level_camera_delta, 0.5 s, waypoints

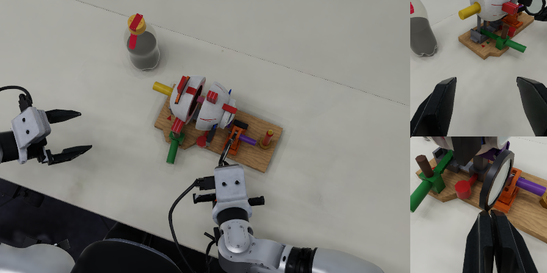R 33 884 178, -11 49 87, 99 1 13, 0. L -213 833 229, 85 42 31, 36 -2 -93, 56. Camera 941, 0 97 26, 100 0 0

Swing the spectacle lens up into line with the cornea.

R509461517499501500500 L500500500500500500501
